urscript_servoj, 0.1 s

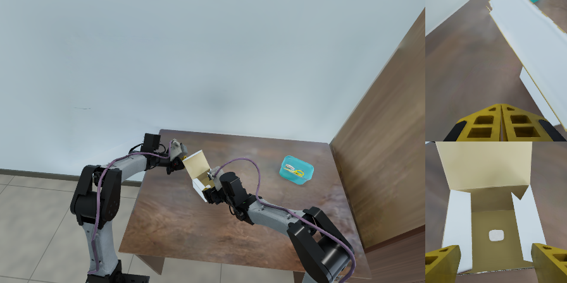R joints 42 106 57 12 1 0, 367 11 75, 60 52 -61, 65 -76 0, 64. L joints -5 118 77 -11 52 43, 462 137 92, 31 -82 -49, -93 -36 2, 0. Camera -46 0 864, 64 3 -77, 8 -100 3
servoj([0.7292, 1.8452, 0.9920, 0.2024, 0.0128, 0.0084]) # right
rq_move(83) # right
servoj([-0.0915, 2.0580, 1.3380, -0.1864, 0.9040, 0.7576]) # left
rq_move(255) # left

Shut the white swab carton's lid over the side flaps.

servoj([0.7292, 1.8452, 0.9920, 0.2012, 0.0128, 0.0084]) # right
rq_move(85) # right
servoj([-0.0900, 2.0451, 1.3482, -0.1993, 0.9201, 0.7672]) # left
